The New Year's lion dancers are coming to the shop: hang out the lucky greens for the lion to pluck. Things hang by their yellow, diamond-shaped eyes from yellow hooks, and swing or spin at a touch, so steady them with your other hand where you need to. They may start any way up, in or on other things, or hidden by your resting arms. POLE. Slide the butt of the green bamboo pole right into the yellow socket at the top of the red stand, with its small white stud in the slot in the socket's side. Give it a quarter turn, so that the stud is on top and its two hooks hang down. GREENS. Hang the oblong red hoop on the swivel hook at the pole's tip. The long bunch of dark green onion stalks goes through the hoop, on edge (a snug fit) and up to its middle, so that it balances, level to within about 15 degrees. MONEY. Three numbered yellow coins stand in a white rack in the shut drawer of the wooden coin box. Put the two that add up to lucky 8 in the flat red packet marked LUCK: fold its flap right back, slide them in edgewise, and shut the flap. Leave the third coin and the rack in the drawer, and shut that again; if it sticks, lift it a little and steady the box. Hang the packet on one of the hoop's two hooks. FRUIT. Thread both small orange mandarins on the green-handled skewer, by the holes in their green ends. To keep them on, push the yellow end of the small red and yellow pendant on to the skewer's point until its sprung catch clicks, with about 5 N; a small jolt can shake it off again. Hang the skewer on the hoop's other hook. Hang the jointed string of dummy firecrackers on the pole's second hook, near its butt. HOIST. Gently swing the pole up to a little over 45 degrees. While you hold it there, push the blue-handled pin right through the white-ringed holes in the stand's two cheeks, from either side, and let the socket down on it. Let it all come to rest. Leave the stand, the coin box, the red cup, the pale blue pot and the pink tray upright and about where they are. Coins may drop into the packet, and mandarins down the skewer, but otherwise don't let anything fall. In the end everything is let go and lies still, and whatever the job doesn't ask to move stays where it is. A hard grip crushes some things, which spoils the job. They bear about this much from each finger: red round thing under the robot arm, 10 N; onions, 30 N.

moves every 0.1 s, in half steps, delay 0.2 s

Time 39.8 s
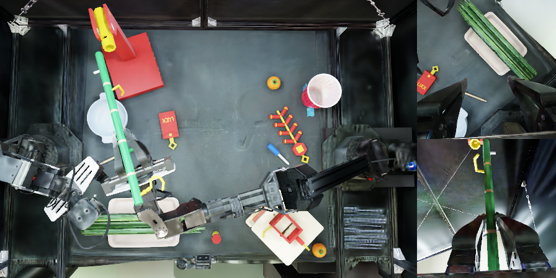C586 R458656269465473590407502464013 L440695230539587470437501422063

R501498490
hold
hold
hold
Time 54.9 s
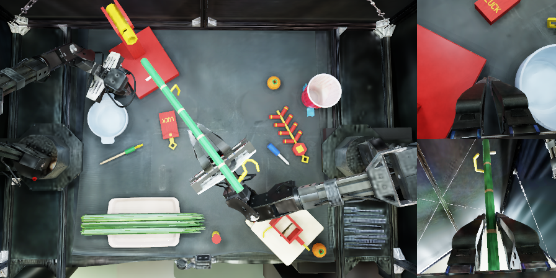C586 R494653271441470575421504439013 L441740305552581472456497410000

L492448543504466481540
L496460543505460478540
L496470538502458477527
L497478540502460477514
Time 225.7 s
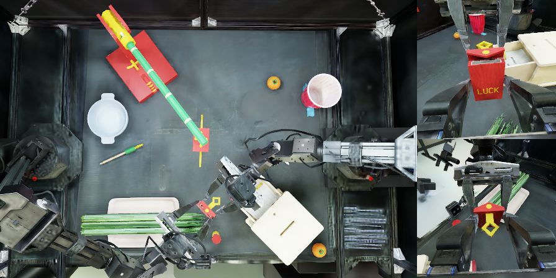C586 R505703224431535437433501574038 L502714220572530562565501424049

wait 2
R500500496503500498500
R499498491505500497500
R495494489507500493500
R489488490509500492500
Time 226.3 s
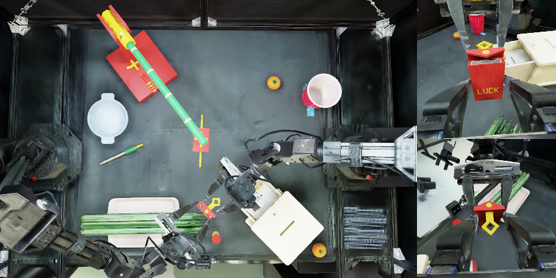C586 R505705223431537437433501574038 L502714220573530562565501424049

R485480491512500492500
R483480492515500493500
R481482493516500495500
R480480491516498495500 L502500506
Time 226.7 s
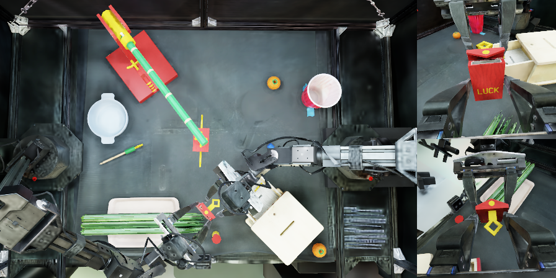C586 R505706221436547439433504574038 L501714219573530561564501423049

R480482491514498496500 L504498510
R479488492514498496500 L505500511
R480492494511500498500 L505500511
R481496493509500499500 L506498513
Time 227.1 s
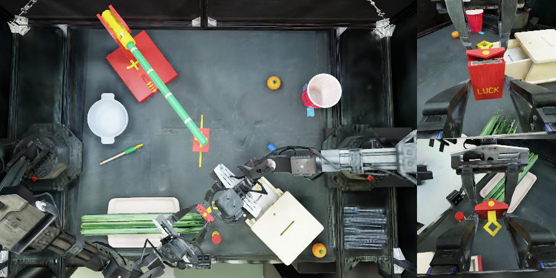C586 R504706220440556443433503574038 L501714218573530561564501423049

R484494494 L507496515
R488490493 L507498515
R490488492 L506498513
R489488490 L503500512
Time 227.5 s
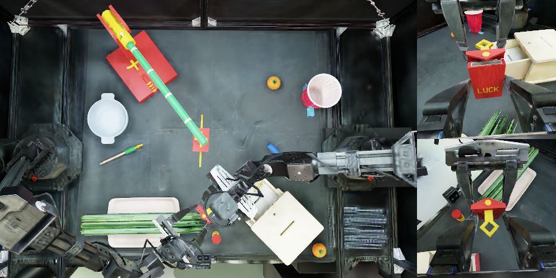C586 R503707220441559445433502574038 L501714218574530561564500423049

R491486489 L504500514
R491486489 L503498512
R492486491 L504500510
R496492490 L500502504
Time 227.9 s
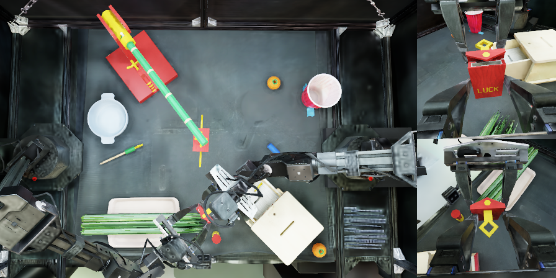C586 R502707221440559446433501574038 L502714219574529561564501423049

R499492491 L499502506
R500494493 L499502506
R500494496 L499504506
R500496496 L499504506
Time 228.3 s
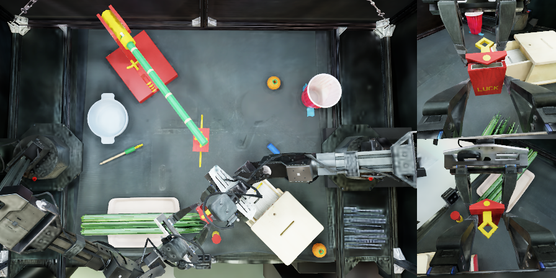C586 R501707220440559446433500574038 L502713218574529561564501423049

R500496496 L498502504
R500496496
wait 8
R510500508
R519500519
R527500528 L499504503
R534500535 L498504501
